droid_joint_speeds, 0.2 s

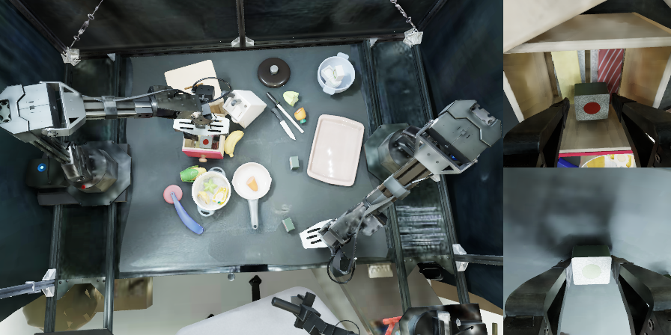R joints 39 12 29 -1 48 -61, -219 -204 18, 0 0 -100, -21 98 0, 36. L joints 14 10 22 -1 59 -68, 78 126 65, -1 2 -100, -14 -99 -2, 44. Camera -235 -3 981, 23 -1 -97, -6 -100 -1

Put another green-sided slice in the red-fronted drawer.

[0.00, 0.01, 0.01, -0.01, -0.01, -0.01, 1.00, 0.00, 0.00, 0.00, 0.00, 0.00, 0.00, 0.15]
